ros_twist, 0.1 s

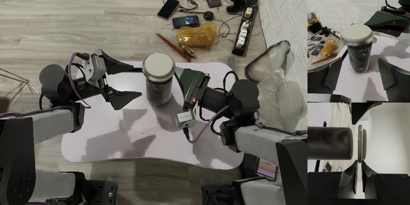R 321 -46 435, 42 91 -1, 3 0 100, 8. L 305 80 423, 33 -94 2, -94 -33 -2, 87. Camera 9 -9 956, 39 5 -92, 3 -100 -4

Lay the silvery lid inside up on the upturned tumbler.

right_twist: {linear: {x: 0.000, y: 0.000, z: 0.000}, angular: {x: 0.00, y: 0.00, z: 0.00}}
right_gripper: {position: 0.000}
left_twist: {linear: {x: 0.001, y: 0.000, z: -0.006}, angular: {x: 0.00, y: 0.00, z: 0.00}}
left_gripper: {position: 0.087}
